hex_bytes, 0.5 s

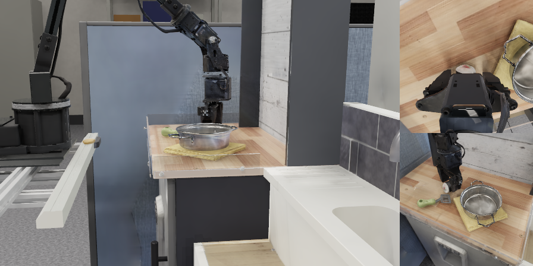R 24 150 861, 1 100 1, -28 1 -96, 49. Camera 178, 0 19 98, 100 0 0

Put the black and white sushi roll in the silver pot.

8057F88838008008001D7
